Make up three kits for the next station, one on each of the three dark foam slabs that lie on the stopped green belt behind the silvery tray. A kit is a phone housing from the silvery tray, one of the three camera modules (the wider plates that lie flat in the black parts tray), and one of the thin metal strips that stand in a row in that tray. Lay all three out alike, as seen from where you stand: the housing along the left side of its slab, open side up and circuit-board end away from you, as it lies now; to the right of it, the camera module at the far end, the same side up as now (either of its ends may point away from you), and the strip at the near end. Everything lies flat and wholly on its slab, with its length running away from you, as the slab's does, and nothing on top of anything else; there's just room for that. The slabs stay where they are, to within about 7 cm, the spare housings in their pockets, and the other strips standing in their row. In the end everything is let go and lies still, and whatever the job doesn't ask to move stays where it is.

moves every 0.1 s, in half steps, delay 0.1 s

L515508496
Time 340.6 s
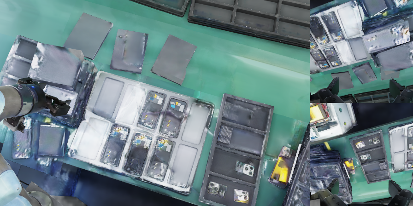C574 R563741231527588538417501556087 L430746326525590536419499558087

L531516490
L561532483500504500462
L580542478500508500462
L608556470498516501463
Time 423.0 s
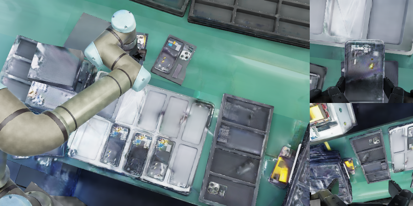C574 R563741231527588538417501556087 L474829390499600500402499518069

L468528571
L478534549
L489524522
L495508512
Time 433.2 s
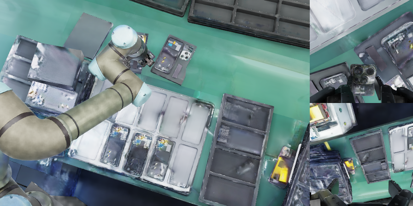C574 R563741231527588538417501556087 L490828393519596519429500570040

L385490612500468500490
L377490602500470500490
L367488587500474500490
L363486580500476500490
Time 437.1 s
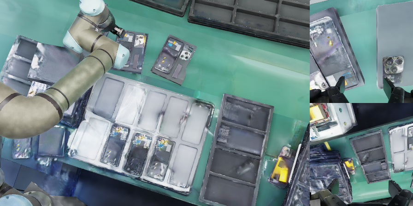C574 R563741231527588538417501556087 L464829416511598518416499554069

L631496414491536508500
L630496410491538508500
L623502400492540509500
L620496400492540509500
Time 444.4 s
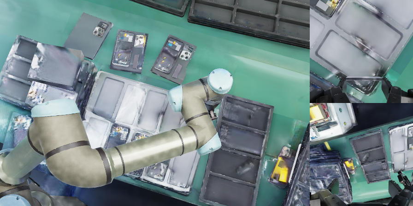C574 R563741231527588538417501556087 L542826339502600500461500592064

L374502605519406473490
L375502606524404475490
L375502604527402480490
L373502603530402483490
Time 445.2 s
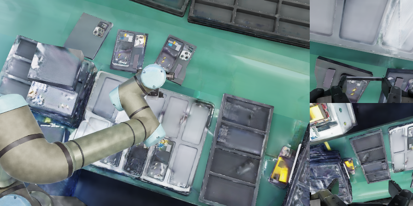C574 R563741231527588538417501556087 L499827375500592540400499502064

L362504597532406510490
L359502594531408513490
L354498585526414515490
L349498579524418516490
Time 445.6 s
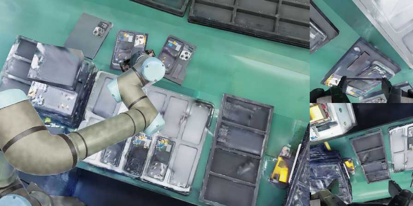C574 R563741231527588538417501556087 L474827392468581549416499446064

L348496567518428519490
L345496561515432518490
L362504550510448515490
L378514544507456512490
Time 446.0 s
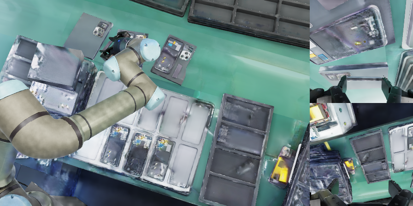C574 R563741231527588538417501556087 L447827404440571536448500414064

L417528528504476507490
L443534522501486504490
L475526508
L487514506
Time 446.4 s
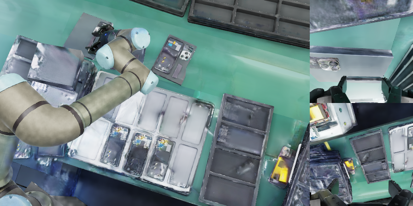C574 R563741231527588538417501556087 L433831409432568528462500407064

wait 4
L498502501501500502490
L498506501
L500512500
L502516499
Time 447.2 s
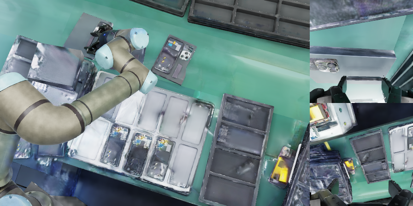C574 R563741231527588538417501556087 L432833410431567528462500407064

L502516499
L502512499
L502510499
L502508499
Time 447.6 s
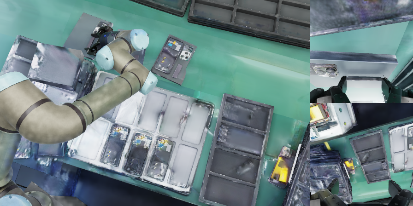C574 R563741231527588538417501556087 L432835410431567528462500407064

L502506499500502500514
L502502499500502500510
L502500499500502500510
L502498499
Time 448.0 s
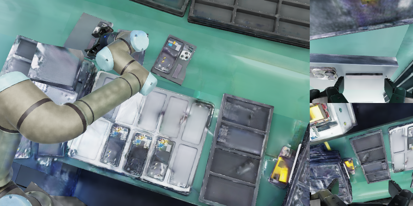C574 R563741231527588538417501556087 L432836410431567528462500408073

hold
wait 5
L504486505
L509474508
L532454504
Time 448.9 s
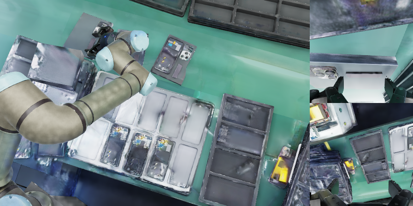C574 R563741231527588538417501556087 L432835410431567528462500408073

L554444499
L597456476496514493500
L625476456494526487500
L640498425489540481500
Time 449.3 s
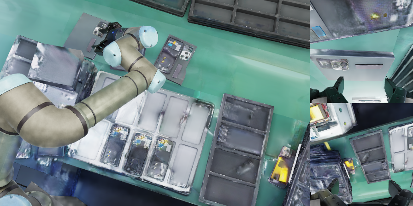C574 R563741231527588538417501556087 L447826407436570532455500411073

L637506412488544479500
L616512386481552477500
L600510370478556477500
L569508352474560478500
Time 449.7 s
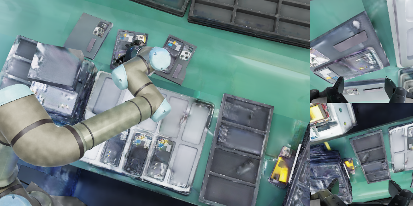C574 R563741231527588538417501556087 L468828391455580540433500426073

L554506343471562477500
L535506336468564480500
L528504334467566483500
L522504333467564488500
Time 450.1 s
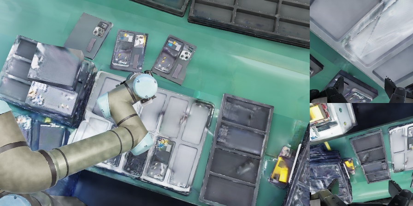C574 R563741231527588538417501556087 L477829362482591537410499457073

L521504334464564491500
L521504334465560495500
L520504333466558497500
L520508333470552502500
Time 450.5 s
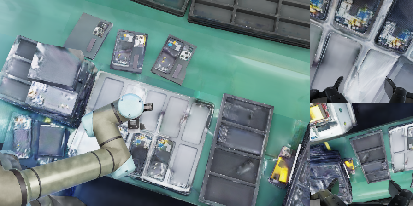C574 R563741231527588538417501556087 L481829332499598519400500496073

L518514334471548503500
L515528355478538505500
L512540373483530504500
L507548421491518502500
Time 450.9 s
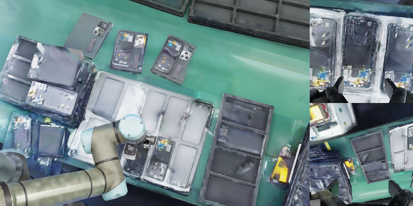C574 R563741231527588538417501556087 L484832304500600503403500524073

L503552451496510501500
L500534484
L501518492
hold
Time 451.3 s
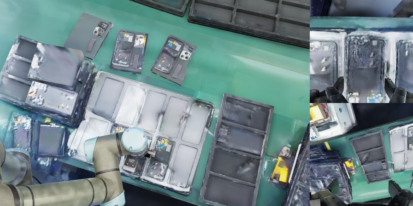C574 R563741231527588538417501556087 L485840295500600500405500531073

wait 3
L496504498
L492506499497502500500
L490510498
L494508499
L497510500
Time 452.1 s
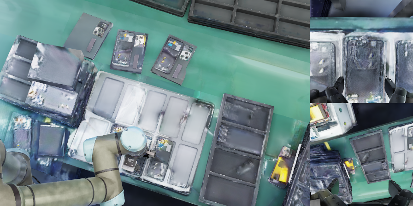C574 R563741231527588538417501556087 L484841295500600499405500531073

L498510501
L498510501
L497508500
L497506500
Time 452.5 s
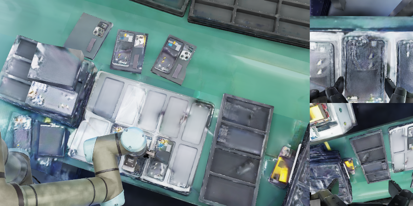C574 R563741231527588538417501556087 L484842295500600499405500531073

L497506500
L498504501
L498504501
hold
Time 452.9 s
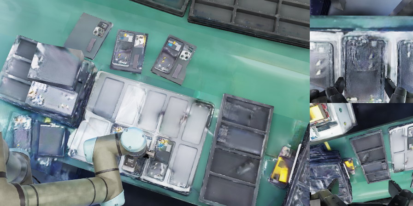C574 R563741231527588538417501556087 L484843295500600499405500531073

hold
hold
hold
hold
L499502498
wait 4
L499502498501500502493
L499502498501500502493
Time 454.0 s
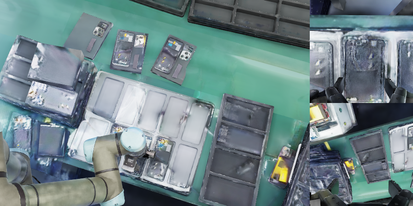C574 R563741231527588538417501556087 L484843295500600499405500531074

L499502498500500500493
L496500498
hold
L494498499
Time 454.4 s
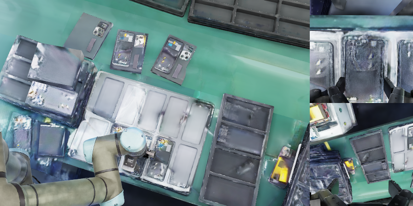C574 R563741231527588538417501556087 L484843295500600499405500531069

hold
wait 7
L502482499
L502464499
L501440520
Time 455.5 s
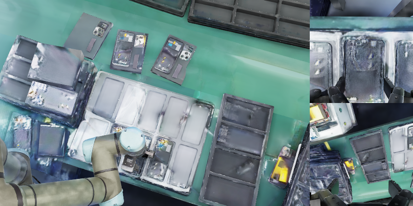C574 R563741231527588538417501556087 L483841295500600499405500531069

L499432543
L496442592500502500500
L495458622
L493480651500504500500
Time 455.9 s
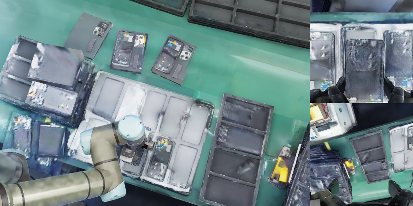C574 R563741231527588538417501556087 L483830309500600499405500532069

L492490653
L491500655
L491502655500504500500
L493504657
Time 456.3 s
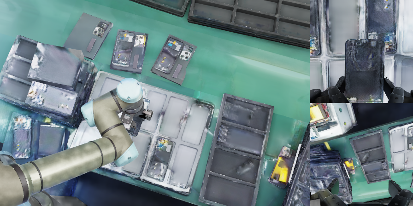C574 R563741231527588538417501556087 L482828337500600499406500534069

L491504655500504500500
L491504655498504501500
L491504655
L484504656500504500500
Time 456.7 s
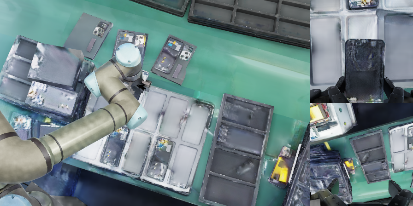C574 R563741231527588538417501556087 L480828361500600499407500536069

L477504654500504500500
L457504648
L442504642500504500500
L412504625500504500500
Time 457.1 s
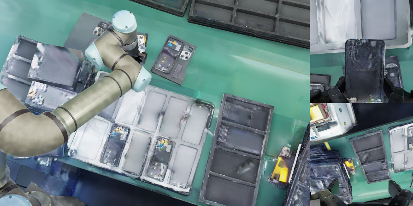C574 R563741231527588538417501556087 L475828389500600499408500538069

L396504613
L374504589498504501500
L365504576
L359506562
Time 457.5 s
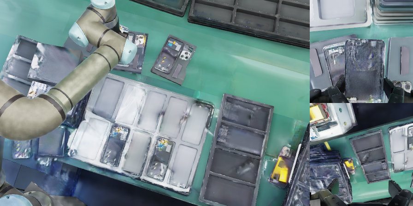C574 R563741231527588538417501556087 L453828410500600499409500541069

L360508560500502500500
L375516550
L389522545
L426532530
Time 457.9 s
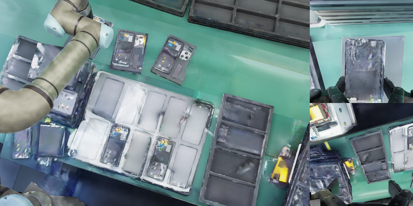C574 R563741231527588538417501556087 L432830419500600499409500542069

L451536523
L479528509
L490516503
L497506500
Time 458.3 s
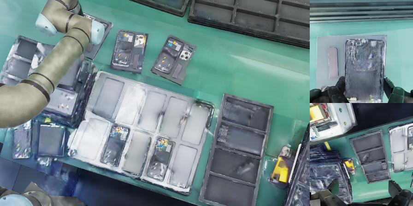C574 R563741231527588538417501556087 L423834422500600499409500542069

L500504500
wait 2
L501506504501502502500
L504508507
L504506507
L505504503
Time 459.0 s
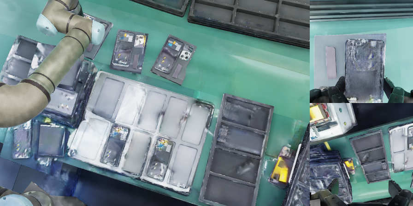C574 R563741231527588538417501556087 L423836423499600499409500542069

L503508500
L503516500
L502518499
L502516499
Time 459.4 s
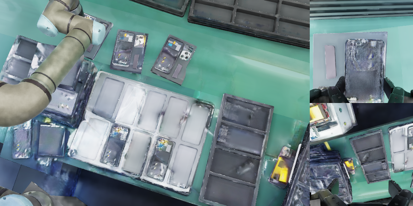C574 R563741231527588538417501556087 L423838423499600500409500542069

L502510499
L502508499
L502504499500502500508
L502504499500502500508
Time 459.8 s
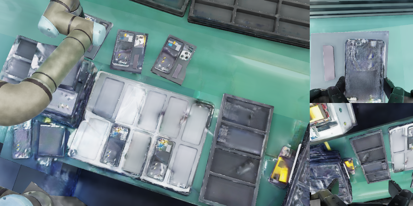C574 R563741231527588538417501556087 L423839423499600500409500542069

L502502499500502500508
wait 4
L500486500
L500470500
L506440501
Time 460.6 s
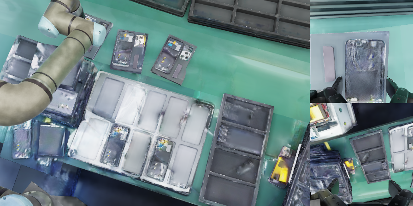C574 R563741231527588538417501556087 L423838423499600499410500543077

L511418501
L530398498
L541388497
L551394496
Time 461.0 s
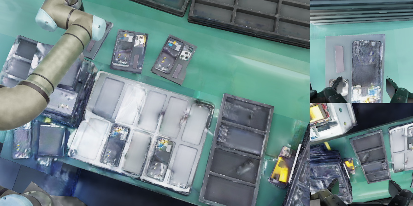C574 R563741231527588538417501556087 L427825423499600499410500543077

L549406496
L539430496
L531442497
L514468498
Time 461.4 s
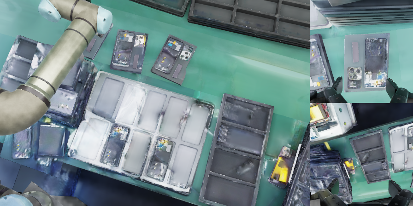C574 R563741231527588538417501556087 L435809422499600499410500543077

L507482499
L498494501
L498496501
hold
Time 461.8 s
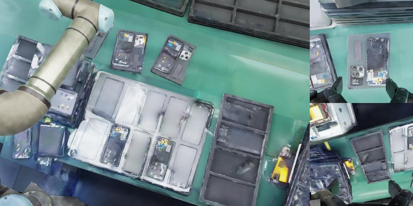C574 R563741231527588538417501556087 L436807422499600499410500543077

hold
hold
hold
hold
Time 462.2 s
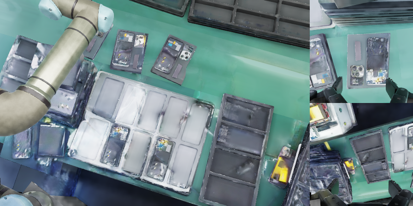C574 R563741231527588538417501556087 L436807422499600500410500543077

hold
hold
hold
hold
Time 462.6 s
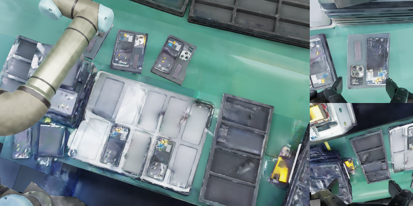C574 R563741231527588538417501556087 L436807422499600500410500543077

hold
hold
hold
hold
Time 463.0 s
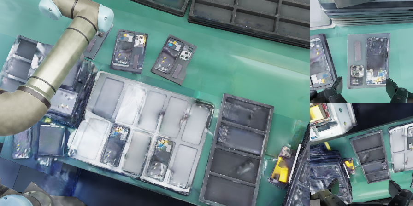C574 R563741231527588538417501556087 L436807422499600500410500543077

done
